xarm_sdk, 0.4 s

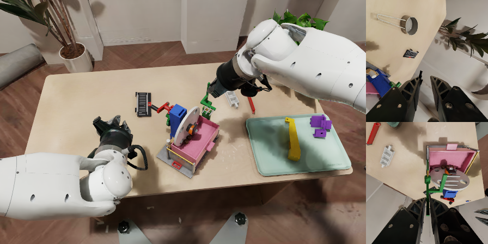R 556 -86 258, 30 41 -86, -80 60 1, 5. L 466 175 232, 91 3 -41, 33 53 78, 19. Camera 83 16 816, 53 -2 -85, -5 -100 0
right.set_servo_cartesian([555.8, -86.3, 258.5, 179.7, 30.8, -126.8])
right.set_gripper_position(55)
left.set_servo_cartesian([465.5, 175.3, 232.0, 117.3, 28.1, 105.7])
left.set_gripper_position(192)

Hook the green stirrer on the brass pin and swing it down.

right.set_servo_cartesian([554.5, -87.6, 249.6, 179.8, 30.2, -125.9])
right.set_gripper_position(0)
left.set_servo_cartesian([466.4, 177.1, 216.1, 120.7, 30.9, 109.4])
left.set_gripper_position(200)
